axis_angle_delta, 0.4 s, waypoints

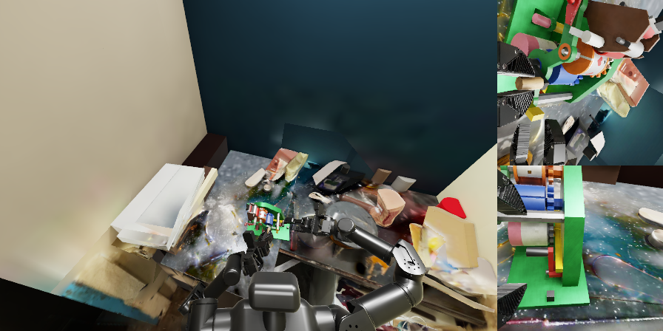R 484 -165 127, 39 62 -68, -13 -70 -71, 82. L 417 -36 160, 80 -41 -43, -17 -85 50, 16. Camera -75 76 1192, 70 -1 -71, -2 -100 0

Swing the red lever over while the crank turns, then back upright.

right position: 0.0 0.2 -0.1; rotation: 0.72 0.59 0.36 0.2; gripper: 8.3
left position: 0.0 0.0 0.0; rotation: -0.68 0.57 0.47 0.1; gripper: 0.0
